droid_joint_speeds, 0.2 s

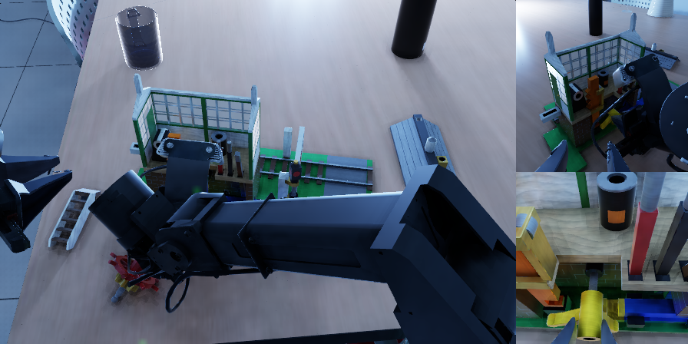R joints 56 137 105 -18 52 49, 426 91 55, 86 -11 -50, -17 -98 -8, 15. L joints 13 75 38 14 59 25, 354 236 189, 66 -73 -21, -75 -66 -5, 26. Camera -55 22 601, 70 -2 -72, -3 -100 0

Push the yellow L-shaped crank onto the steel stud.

[-0.01, -0.01, -0.02, 0.02, 0.00, -0.01, 1.00, 0.00, 0.00, 0.00, 0.00, 0.00, 0.00, 0.70]
